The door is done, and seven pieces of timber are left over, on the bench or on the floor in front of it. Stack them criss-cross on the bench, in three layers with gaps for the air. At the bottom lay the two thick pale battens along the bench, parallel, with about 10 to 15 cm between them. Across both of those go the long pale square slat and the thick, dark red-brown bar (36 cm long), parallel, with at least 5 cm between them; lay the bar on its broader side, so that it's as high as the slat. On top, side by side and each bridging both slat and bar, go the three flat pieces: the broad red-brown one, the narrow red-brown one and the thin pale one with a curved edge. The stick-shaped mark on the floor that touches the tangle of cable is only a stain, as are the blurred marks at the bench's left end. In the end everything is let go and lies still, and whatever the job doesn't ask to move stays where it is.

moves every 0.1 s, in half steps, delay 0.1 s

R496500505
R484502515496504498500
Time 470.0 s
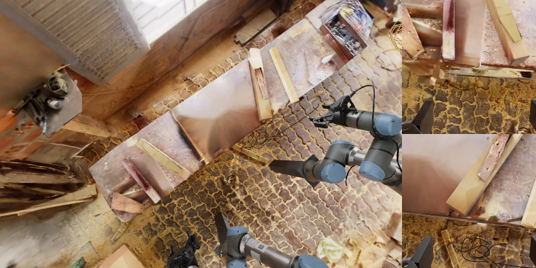C583 R640740302467588535574501568088 L474740156468587537576500565087

R468506532494506495500
R451512550490512493500
R436522568488514492500
R423534588484518491500
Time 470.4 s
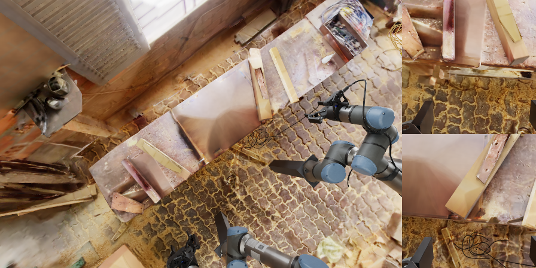C583 R633743309472591532578501563088 L474740156468587537576500565087

R415550604483520490500
R413570619481522489500
R415592628479524488500
R420614637477524487500
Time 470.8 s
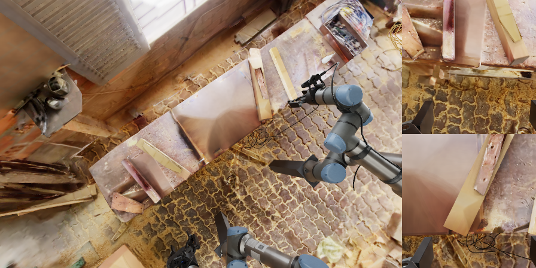C583 R620752326481595525584503554088 L474740156468587537576500565087

R427634640477524487500
R439650639479524488500
R452662634481524489500
R466664623480524491500
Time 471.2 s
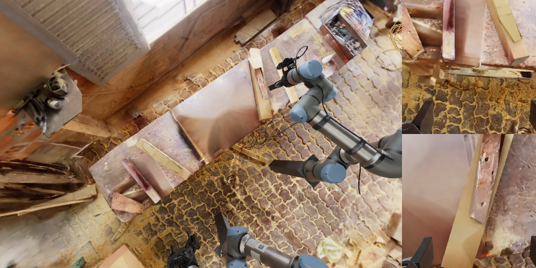C583 R606780354493599512592502538088 L474740156468587537576500565087

R479662609482522492500
R488652594484520493500
R495632573488516492500
R500602553491512496500
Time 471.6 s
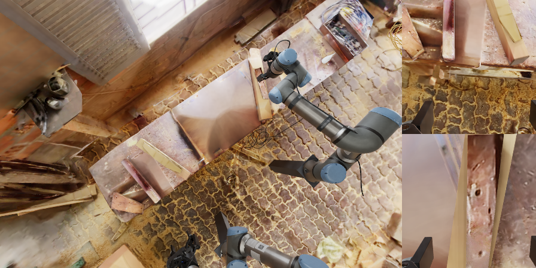C583 R603805370498600503596501528088 L474740156468587537576500565087

R501564531495508498500
R502528514
R500506504
hold
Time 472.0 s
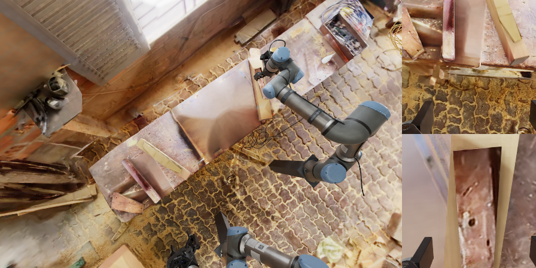C583 R603815375500600500597500523088 L474740156468587537576500565087

hold
hold
R499512497500500500478
R498524495500498500478
R497528492500498500478
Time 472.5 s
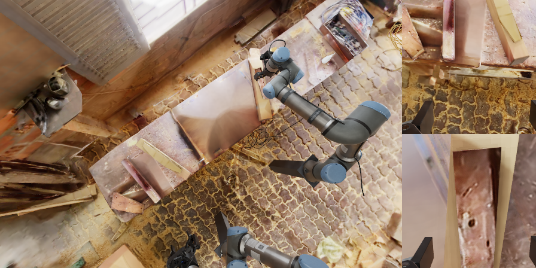C583 R603816375500600500597500523079 L474740156468587537576500565087

R499528493498498499494
R500530496
R499534497
R501528498
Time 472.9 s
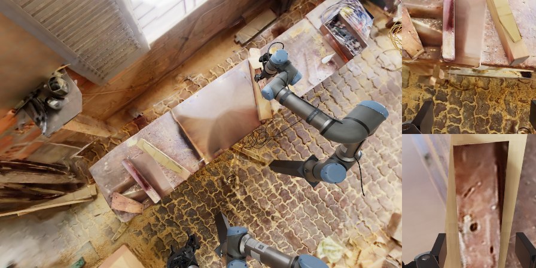C583 R603822375500600500597500524065 L474740156468587537576500565087

R501522498
R501516498
R500512500
R500506500500500500460
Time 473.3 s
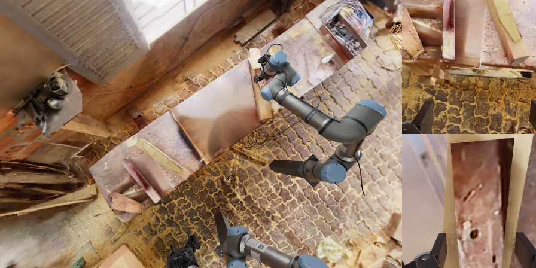C583 R603824375500600500597500524065 L474740156468587537576500565087

R501502498500500500460
R501500498500500500460
R501498498500500500460
R501496498500500500460
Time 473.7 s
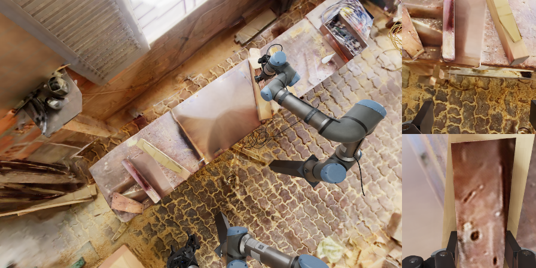C583 R603825375500600500597500524044 L474740156468587537576500565087

R501494498500500500460
R501476498500500500460
R503458497
R524428491
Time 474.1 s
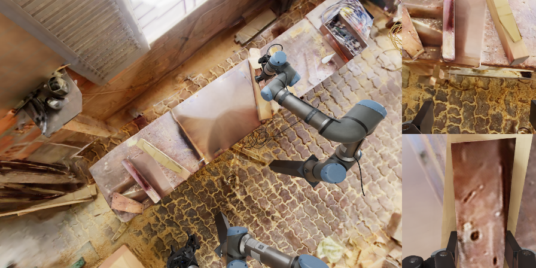C583 R603823374500600499597500524044 L474740156468587537576500565087

R544414485
R568406476
R577412471500498500490
R582414469
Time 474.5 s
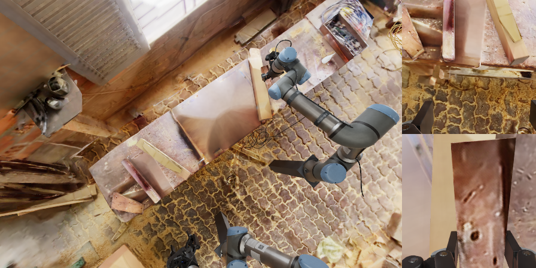C583 R612809371500600500597500524044 L474740156468587537576500565087

R579418470500496500490
R550448481
R521476492
hold
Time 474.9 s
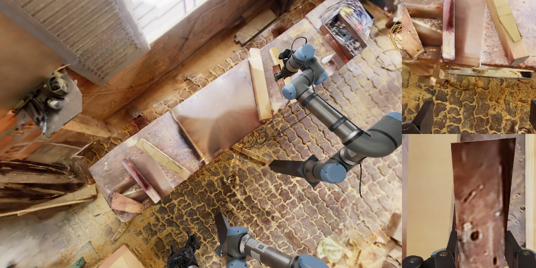C583 R624797367500600499597500525044 L474740156468587537576500565087

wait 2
R502518501
R510568502
R525630498
R542676490
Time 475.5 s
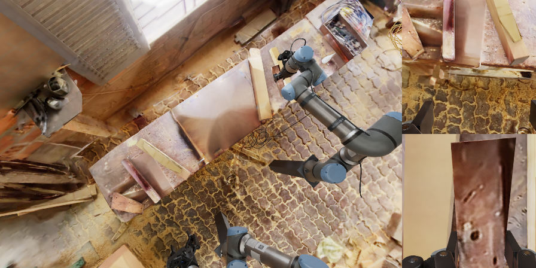C583 R624803367500600500597500525044 L474740156468587537576500565087

R551682479
R552658473
R539608476
R521552488
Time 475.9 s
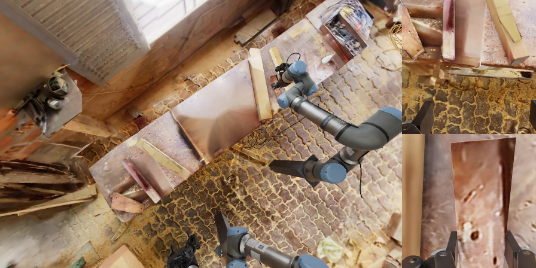C583 R633833364500600500597500525044 L474740156468587537576500565087

R506514496
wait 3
R503504499
R502510501
R500516500
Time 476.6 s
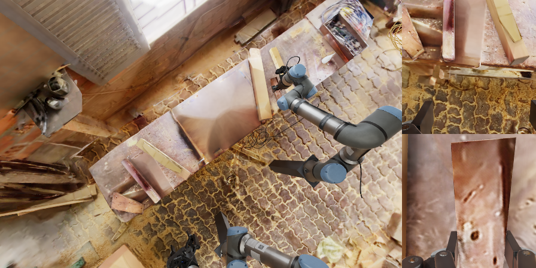C583 R634837363500600500597500525044 L474740156468587537576500565087

R500522500
R501520498
R500518500
R500512500
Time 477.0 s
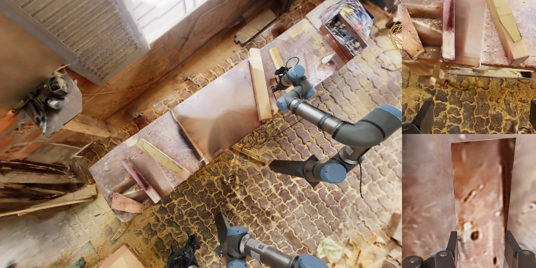C583 R634840363500600500597500525044 L474740156468587537576500565087

R500510500
R500506500500500500516
R500506500500500500516
R500502500500500500516
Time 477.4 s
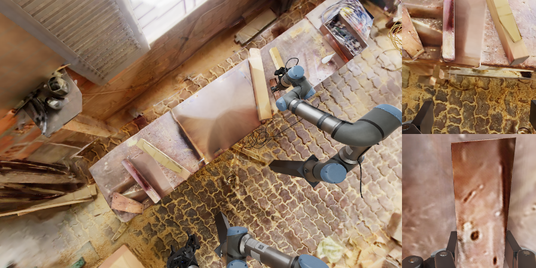C583 R634842363500600500597500525046 L474740156468587537576500565087

R500502500500500500511
hold
hold
R501476498
R501450498
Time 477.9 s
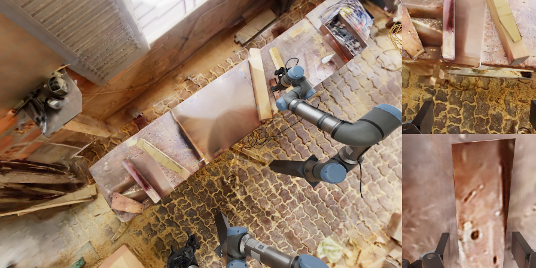C583 R634842363500600500597500525059 L474740156468587537576500565087

R500406500500500500529
R498384504502500501529
R498368504502508501528
R499370502502516501516
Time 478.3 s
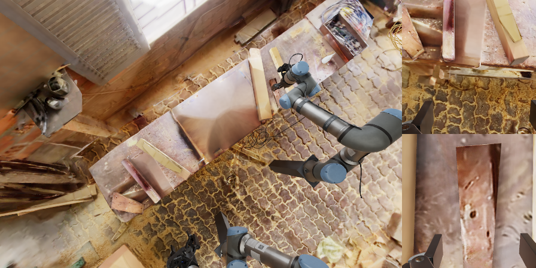C583 R635824363500600499597500525085 L474740156468587537576500565087

R499414502502514501500
R499460502502506501500
hold
hold
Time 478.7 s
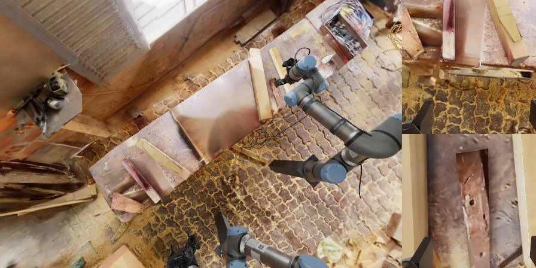C583 R634814363500600500598500519088 L474740156468587537576500565087

hold
R461504518500502500500
R377518552500506500500
R299538573500512500500
R307544562498510499500
R395530527498506499500
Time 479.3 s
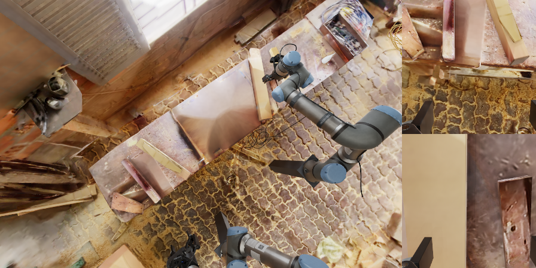C583 R612817372500600500599500515088 L474740156468587537576500565087

R471512506
hold
hold
hold
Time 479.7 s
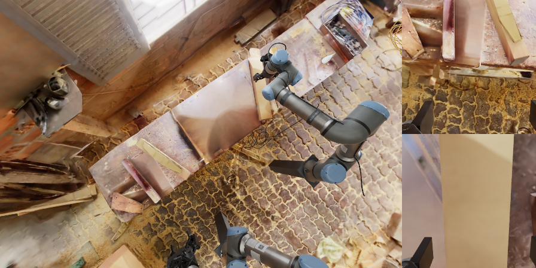C583 R604820374500600500599500513088 L474740156468587537576500565087

R497512497
R495524496
R496526494
R498528495
R499530497
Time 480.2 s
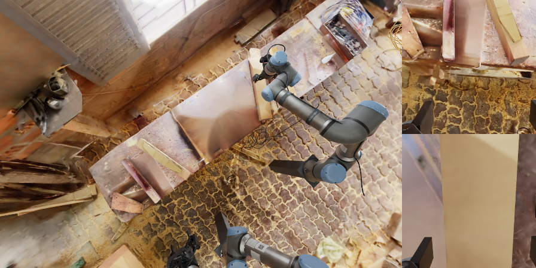C583 R603822373500600500599500513088 L474740156468587537576500565087

R501538498
R501538498
R501538498
R501538498
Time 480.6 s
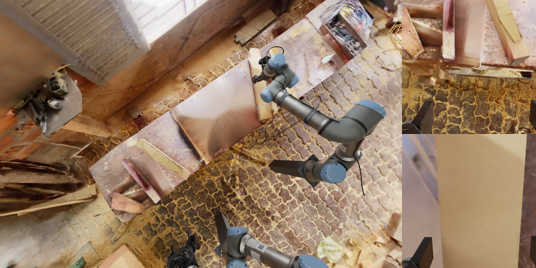C583 R603828373500600500599500513088 L474740156468587537576500565087

R501536498
R501530498
R500524500
R501518498
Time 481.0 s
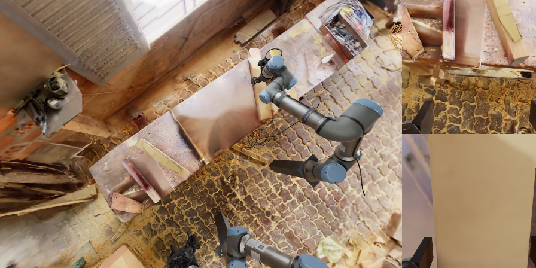C583 R603833373500600500599500513088 L474740156468587537576500565087

R501514498
R501508498500500500460
R501504498500500500460
R501500498500500500460
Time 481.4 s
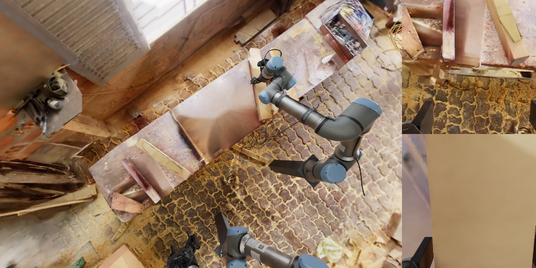C583 R603835373500600500599500513080 L474740156468587537576500565087

R501496498500500500460
R501492498500500500460
R500490500500500500460
R497468497
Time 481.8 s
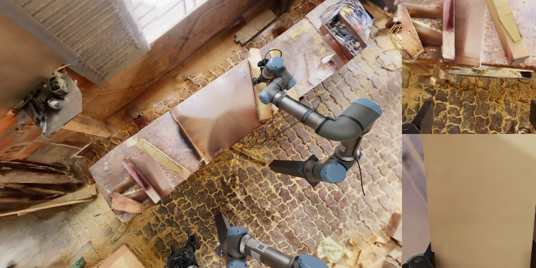C583 R603835373500600500599500513073 L474740156468587537576500565087

R492450499
R464420483502514501490
R439408470502528501490
R416402453502542501490
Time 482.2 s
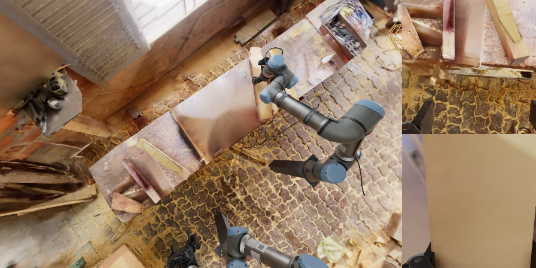C583 R599824370501600499600499505073 L474740156468587537576500565087

R411406450502544501490
R405410448502546501490
R405408448502546501490
R405408448502546501490
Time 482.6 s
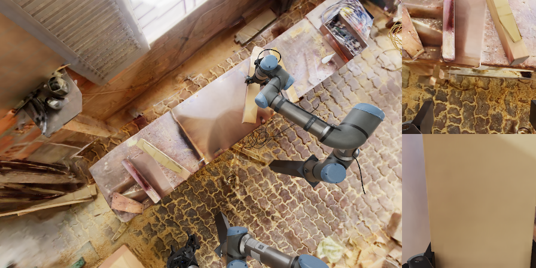C583 R583809360501600500597499477073 L474740156468587537576500565087

R405408448501546503490
R405408448501546503490
R406408446499546502490
R408412447500546500490
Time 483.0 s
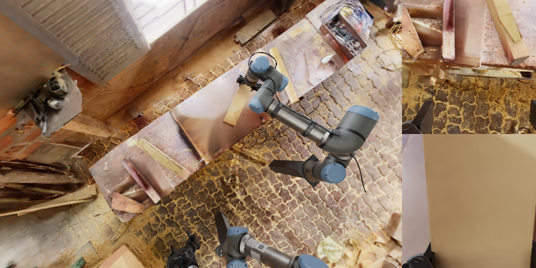C583 R568795352500600500588500453073 L474740156468587537576500565087

R410418448500544500490
R442450467502528501490
R474476486502512501490
hold
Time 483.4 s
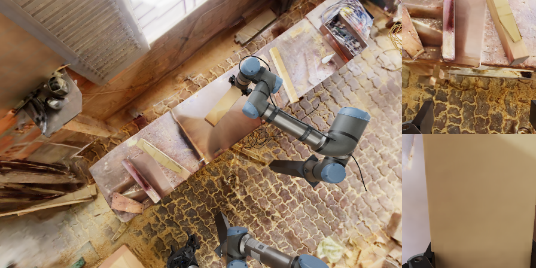C583 R555783344500600500575500434073 L474740156468587537576500565087

hold
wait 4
R480524495500504500490
R432592476500514500490
R379680447500528500490
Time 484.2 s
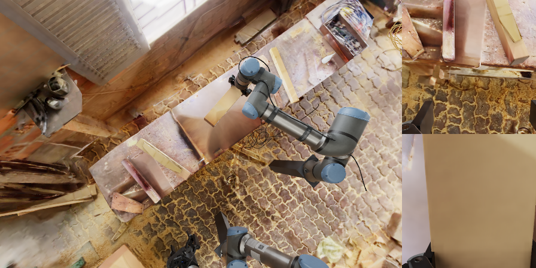C583 R553785344500600500574500433073 L474740156468587537576500565087

R357744419498536499490
R408670441498524499490
R432646442498520499490
R457600459501514498490
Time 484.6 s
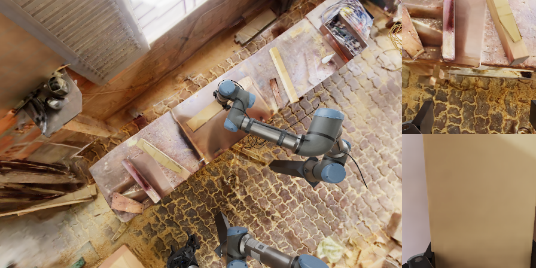C583 R532818333500600500562500421073 L474740156468587537576500565087

R465586462499512497490
R494528489
R503508499
R502506501
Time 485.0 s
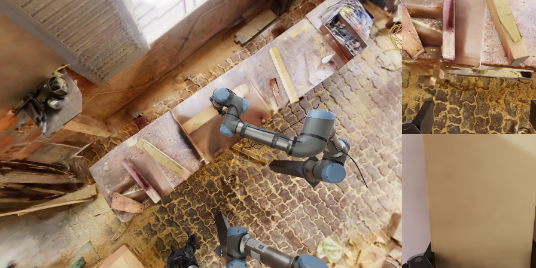C583 R527829328500600500557500418073 L474740156468587537576500565087

R502506501
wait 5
R500512500
R500524500
R500526500
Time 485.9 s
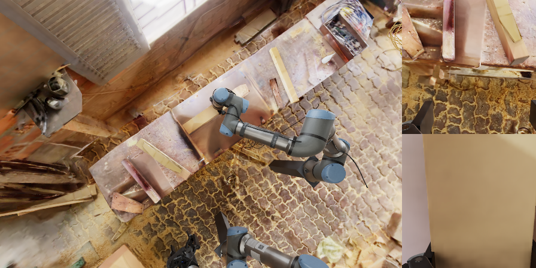C583 R527830328501600500557499418073 L474740156468587537576500565087

R503520499
R503512499
R503510499
R500508500500502500515
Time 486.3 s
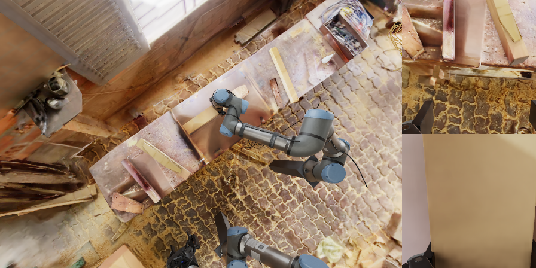C583 R527833328501600500557499418073 L474740156468587537576500565087

R500506500500502500515
R500504500500502500515
R503502499500500500511
hold
